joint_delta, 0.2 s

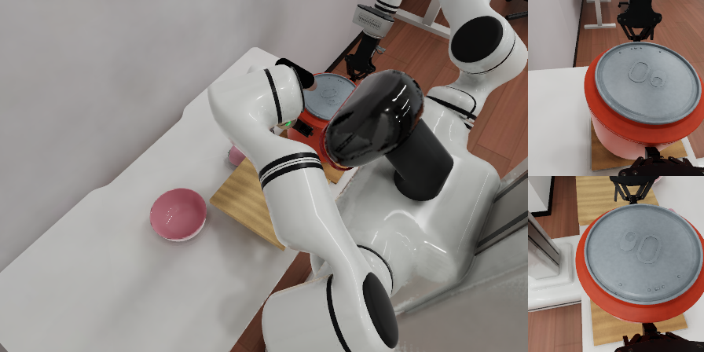R joints 61 48 -57 51 -146 -75 26, 246 -446 77, 4 39 -92, 99 -11 -1, 0. L joints -126 -109 29 -54 136 33 -88, 275 -222 72, -6 -56 -82, -99 12 0, 0. Camera 29 316 803, 29 -42 -86, -82 -57 0

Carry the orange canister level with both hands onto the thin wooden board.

R492509519501515483498500 L508492485522491503500500
